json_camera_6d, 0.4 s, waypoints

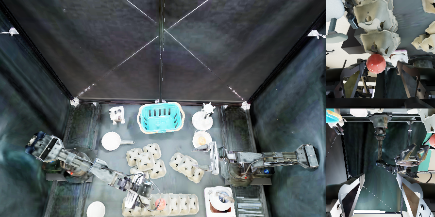R 148 234 966, -100 -1 2, -2 90 -44, 61. L -63 403 926, 62 57 54, 29 -81 51, 61. Camera 1254, 2 -44 -90
{"right": {"position": [0.148, 0.234, 0.966], "rotation": [0.015, 0.440, 0.898, -0.019, 0.898, -0.440], "gripper": 0.061}, "left": {"position": [-0.063, 0.403, 0.926], "rotation": [-0.724, 0.161, 0.671, 0.294, -0.808, 0.510], "gripper": 0.061}}

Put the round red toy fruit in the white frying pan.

{"right": {"position": [0.148, 0.234, 0.966], "rotation": [0.015, 0.440, 0.898, -0.019, 0.898, -0.440], "gripper": 0.061}, "left": {"position": [-0.062, 0.400, 0.915], "rotation": [-0.708, 0.168, 0.686, 0.303, -0.806, 0.509], "gripper": 0.061}}
